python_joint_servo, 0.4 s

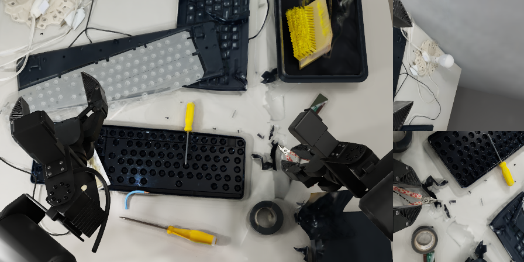R joints -6 -38 22 -134 -21 87 20, 369 -161 59, 30 32 -90, 72 -69 0, 28. L joints 10 26 -5 -141 52 38 55, 478 263 255, 91 23 -34, 29 -95 14, 106. Camera 152 45 1091, 26 -2 -96, -6 -100 0
right.servo_j([-0.100, -0.664, 0.379, -2.338, -0.362, 1.515, 0.353])
right.gripper.move(0.028)
left.servo_j([0.181, 0.454, -0.087, -2.468, 0.910, 0.655, 0.967])
left.gripper.move(0.106)

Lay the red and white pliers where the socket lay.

right.servo_j([-0.129, -0.659, 0.369, -2.361, -0.402, 1.559, 0.328])
right.gripper.move(0.000)
